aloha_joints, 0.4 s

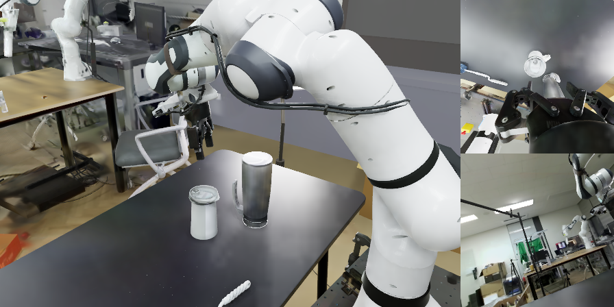R joints 40 38 -55 -98 27 111 126, 613 -85 256, -15 -8 -99, 49 -87 -1, 88. Camera -163 629 757, 62 -66 -43, -73 -69 0
[0.695, 0.659, -0.966, -1.717, 0.465, 1.934, 2.206, 1.00]

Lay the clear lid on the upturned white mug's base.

[0.694, 0.670, -0.967, -1.712, 0.468, 1.935, 2.207, 1.00]
